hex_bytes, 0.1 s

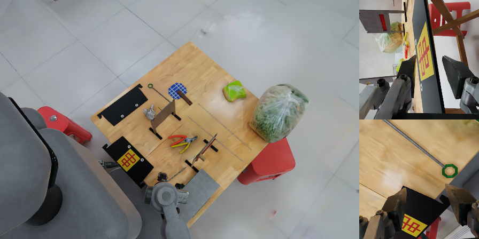R -89 1017 111, -14 95 27, -19 24 -95, 52. L -317 1100 205, 97 21 11, -21 98 -2, 33. Camera 1111, 0 93 38, 100 0 0

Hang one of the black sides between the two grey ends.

8008008008008008006A48047FE8728008008009BA
